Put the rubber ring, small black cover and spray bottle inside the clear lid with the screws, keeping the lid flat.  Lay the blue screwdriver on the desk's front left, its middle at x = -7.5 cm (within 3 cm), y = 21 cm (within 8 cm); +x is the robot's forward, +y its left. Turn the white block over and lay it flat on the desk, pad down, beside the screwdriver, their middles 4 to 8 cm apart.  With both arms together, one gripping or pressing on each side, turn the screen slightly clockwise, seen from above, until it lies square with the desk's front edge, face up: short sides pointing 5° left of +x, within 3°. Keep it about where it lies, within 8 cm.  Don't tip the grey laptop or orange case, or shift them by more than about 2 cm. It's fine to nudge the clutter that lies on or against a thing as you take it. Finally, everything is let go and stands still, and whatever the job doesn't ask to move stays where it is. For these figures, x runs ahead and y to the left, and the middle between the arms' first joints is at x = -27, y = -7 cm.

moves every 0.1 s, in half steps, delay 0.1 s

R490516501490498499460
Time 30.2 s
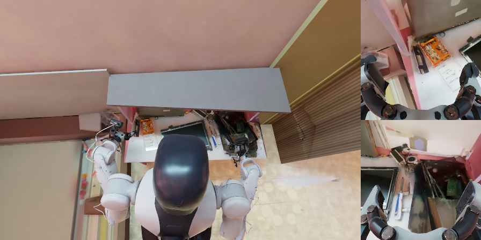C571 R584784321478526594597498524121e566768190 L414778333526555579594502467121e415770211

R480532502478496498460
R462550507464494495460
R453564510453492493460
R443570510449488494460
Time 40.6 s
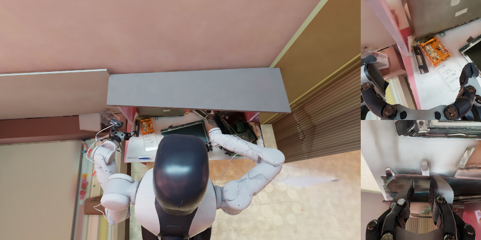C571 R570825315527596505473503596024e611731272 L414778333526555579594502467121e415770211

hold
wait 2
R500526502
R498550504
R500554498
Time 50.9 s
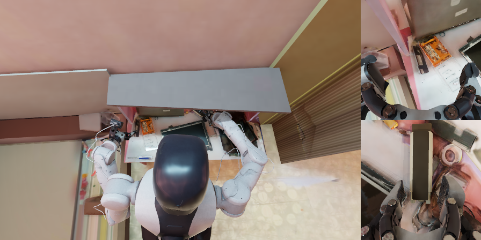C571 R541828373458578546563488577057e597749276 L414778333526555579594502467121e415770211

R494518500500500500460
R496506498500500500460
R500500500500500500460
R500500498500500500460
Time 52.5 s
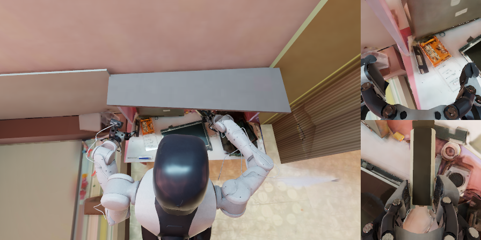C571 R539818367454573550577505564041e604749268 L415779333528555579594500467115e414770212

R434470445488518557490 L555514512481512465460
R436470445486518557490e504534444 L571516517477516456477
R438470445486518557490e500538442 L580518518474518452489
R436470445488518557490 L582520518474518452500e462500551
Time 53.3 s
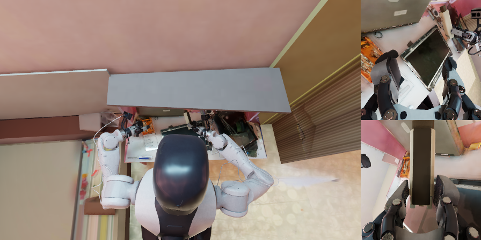C571 R512804345424527558555575536041e604760248 L445785337577542548562433460067e406772230

R432468443486518559490 L584520520472520448500e489498565
R434470443486518559490e449550440 L581528516470520452500
R442474450488516551490e445548442 L584524518472518450500
R451476458488514547490 L588520517472518448500e530502576
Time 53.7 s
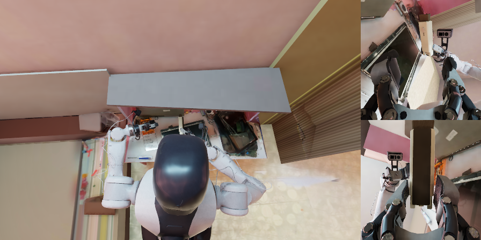C571 R498797334426501567523594524041e597769238 L463789341594516530525408470067e408773243

R466480470493512535490 L595516511477514460500e527500560
R474490480494508523490 L600518502484512475500
R487496489497504510490 L590506495493506486500
R496498496 L572500493
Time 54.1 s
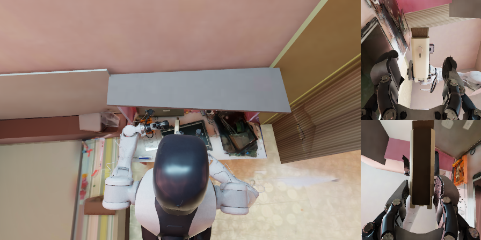C571 R492794328432490572503598517041e590774231 L482792342598495521499402482067e415774253

L552498492e502500498
L543500491e496500500
L523502492500502502460
L508498495500502500460
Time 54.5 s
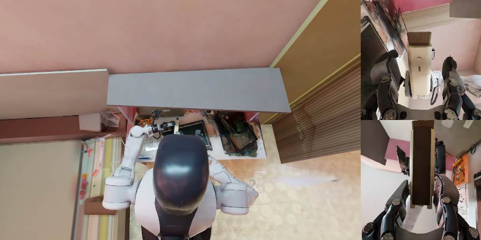C571 R491794328432489572503599517041e589774231 L492792341598494521498401483060e417775253

L502498500500500500460
L502498498500500500463
L502498498500502500463
L502498498500502500463
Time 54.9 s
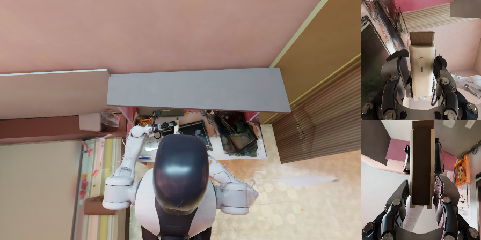C571 R491793328432488572502598518041e589774231 L492792341598495521498401483038e417775253

hold
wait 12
R502502502500500500521
R502502502500500500521
R502502502500500500518
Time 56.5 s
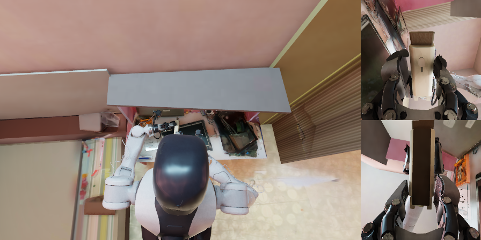C571 R491794328432489572502598517050e589774231 L493791340598494520498401483038e417775253

R500496500500500502505 L496502506
R498496500 L496504504
R498496500 L496504504
hold
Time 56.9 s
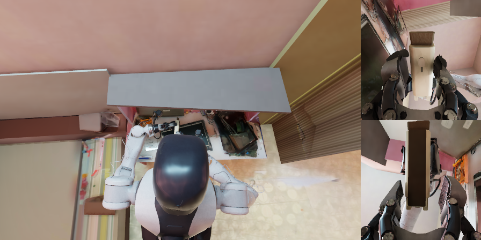C571 R492794328432489573502599517061e589774231 L493791340598494520498401483038e417775254

R524498496500498498500 L476502502507504508490
R550500492 L454502503511508517490
R577520488496492478460 L433508495513510535490
R589536483491484459460 L426510479514514549490
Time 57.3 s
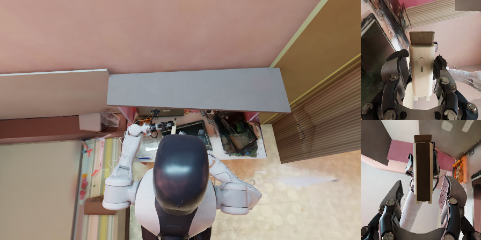C571 R498794327430491571505599516055e595770230 L487793340599503516506403478038e412773255

R595540485490480447460 L425510468514514555490e401458491
R587540485490478443469 L431510463514514557490e401450489
R583538488490478443482e559428508 L435516457514516559490
R583538490490478445500e545436509 L437514457514516557490
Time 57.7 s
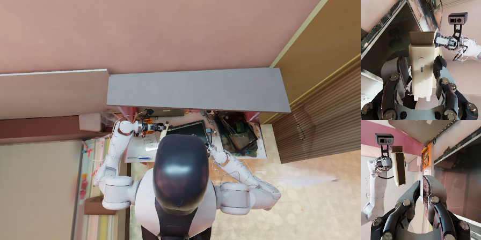C571 R516804323424526559540591511002e611755232 L471795335591541509541415467038e394765253

R585538490490478445500 L432518455514518555490
R587538489490478443500 L430520453516520555490e429434493
R586536492490478443500 L426526451520524553490e429428491
R583538490490478445500 L422532448522530549490
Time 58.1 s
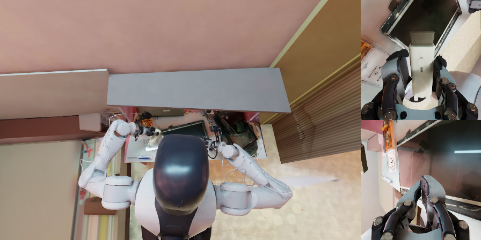C571 R534814320434562543572568513000e618744235 L456800326568573506566443451038e381754251

R583538490490478445500 L424540446523536540490
R583540490488478445500 L424546444525542536490
R574534492490480453500 L423554442522546528490
R562528495491484459500 L425556441522548522490e463432467
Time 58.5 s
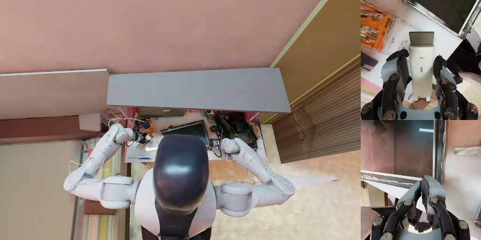C571 R551822317459587527591536523000e620741239 L440808317546588507560474425038e371741246

R544522495494488468500e491516513 L423558442522548520490e468430468
R528514498497492480500e493514509 L425558439522550520490
R512508497497498492500 L444564452513536515490
R504504500 L465570463507522510490
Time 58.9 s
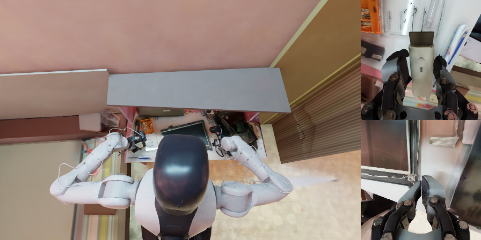C571 R560826316475595520594518529000e618742242 L426819307535593509532497405038e365730240

L483560481502510504490
L495546486
L500532498
L500526500
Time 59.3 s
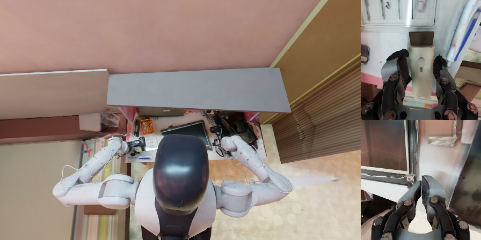C571 R560826316476595520594518529000e618743242 L422830304533594509525500403038e367734238

L500514500
L498506498
L498502498
L498502498
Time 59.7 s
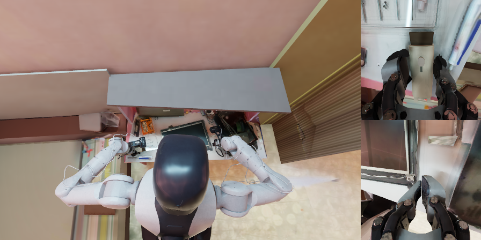C571 R560827316476595520594518529000e618743242 L423832304534594509525500403038e368736237

L498504496
L498502498
L498502498
L498502498
L498502498
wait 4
L498502498500500500514
L498502498500500500513
L498502498500500502511
hold
L504496502
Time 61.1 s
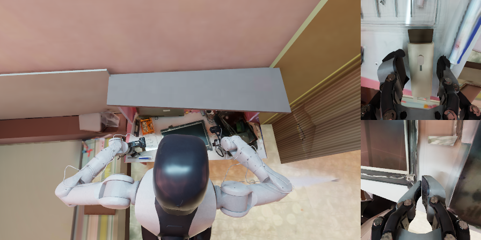C571 R560827316476595520594518529000e618743242 L422833304533594508525500403049e368736237

L502498502
hold
L500474502
L500448502
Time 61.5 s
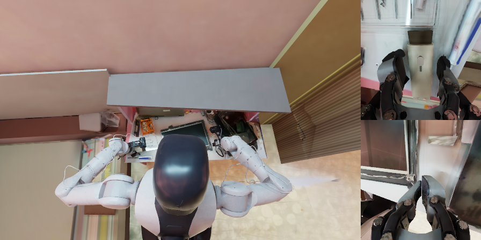C571 R560827316476595520594518529000e618743242 L422832304533594508525500403049e367735238

L514432527506484502467
L526428548510470501467
L545456571516458501478
L551490590520446504495
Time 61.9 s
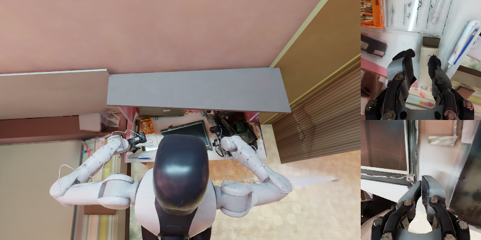C571 R560827316476595520594518529000e618743242 L425820311529594519541506409019e367733239

L567502593520444500500
L569500595522444498500
L565502595522444498500
L563506594520444500500
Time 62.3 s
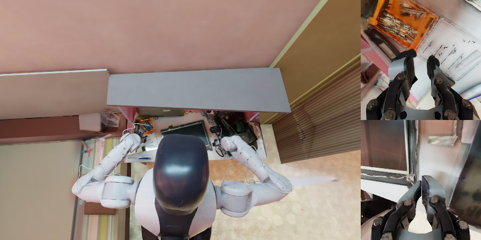C571 R560827316476595520594518529000e618743242 L435820331512589543575521437017e381754242

L561512594520444500500
L561516594520444498500
L550522580516450501500
L541524571512456501500e614532552
